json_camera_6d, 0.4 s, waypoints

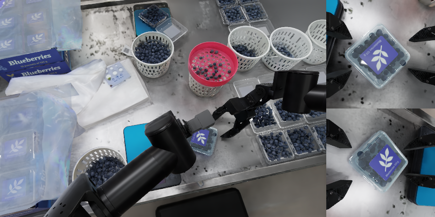R 222 79 854, -45 54 71, -42 -83 37, 68. L 78 141 814, 22 30 93, 44 82 -37, 66. Camera 826, 1 -41 -91
{"right": {"position": [0.222, 0.079, 0.854], "rotation": [-0.785, 0.129, -0.606, -0.421, -0.829, 0.369], "gripper": 0.068}, "left": {"position": [0.078, 0.141, 0.814], "rotation": [0.870, -0.490, -0.051, 0.440, 0.820, -0.367], "gripper": 0.066}}

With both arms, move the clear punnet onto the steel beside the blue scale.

{"right": {"position": [0.213, 0.085, 0.855], "rotation": [-0.784, 0.129, -0.608, -0.423, -0.827, 0.370], "gripper": 0.068}, "left": {"position": [0.082, 0.146, 0.826], "rotation": [0.869, -0.491, -0.058, 0.438, 0.820, -0.368], "gripper": 0.067}}
